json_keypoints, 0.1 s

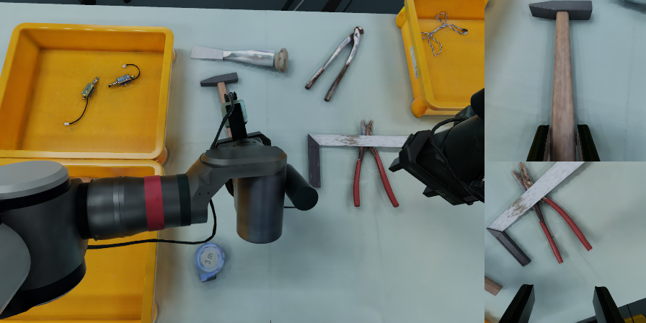R 256 -262 147, 0 7 -100, -61 -79 -5, 54. L 358 30 16, 56 13 -82, 23 -97 0, 25. Camera 142 34 612, 29 -3 -96, 0 -100 3
{"right": {"points": [256.3, -270.1, 267.0, 278.9, -232.7, 149.2, 233.8, -291.2, 145.3]}, "left": {"points": [290.2, 13.6, 114.3, 362.9, 7.7, 16.4, 352.6, 51.5, 16.4]}}

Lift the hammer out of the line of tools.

{"right": {"points": [259.8, -259.1, 262.8, 282.9, -221.8, 145.1, 235.3, -278.3, 141.1]}, "left": {"points": [290.1, 14.4, 117.1, 359.8, 20.6, 19.1, 355.3, 40.1, 19.1]}}
